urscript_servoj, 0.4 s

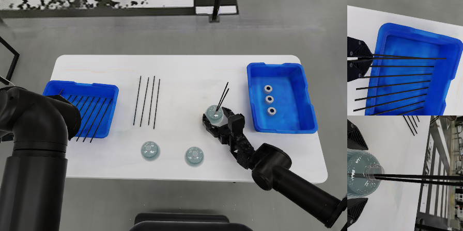R joints -23 -46 61 -95 -51 -1 -21, 524 -131 22, 84 35 -41, 38 -92 0, 80. L joints 78 178 -64 -102 -164 -13 -80, 386 533 139, 37 -19 -91, 6 -97 23, 3. Camera 151 -1 856, 39 4 -92, 3 -100 -3
servoj([-0.4004, -0.8018, 1.0716, -1.6505, -0.8901, -0.0260, -0.3674]) # right
rq_move(57) # right
servoj([1.3697, 3.1018, -1.1144, -1.7816, -2.8612, -0.2281, -1.3932]) # left
rq_move(247) # left

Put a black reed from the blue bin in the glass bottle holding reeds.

rq_move(107) # right
servoj([0.6906, 3.1298, -0.6848, -2.2187, -2.9836, -0.1279, -0.7744]) # left
rq_move(255) # left
